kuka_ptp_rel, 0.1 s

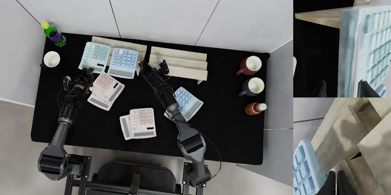R joints 28 122 -100 17 21 68, 514 10 131, 64 49 -59, -48 -35 -81, 0. L joints -6 91 -64 -18 18 -71, 453 249 152, 74 -15 -65, 65 -7 76, 26. Camera 192 -39 1394, 13 1 -99, 7 -100 0

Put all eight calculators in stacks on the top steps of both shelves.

L: PTP_REL {A1 -0.49, A2 -2.67, A3 1.29, A4 1.83, A5 1.35, A6 -0.20}
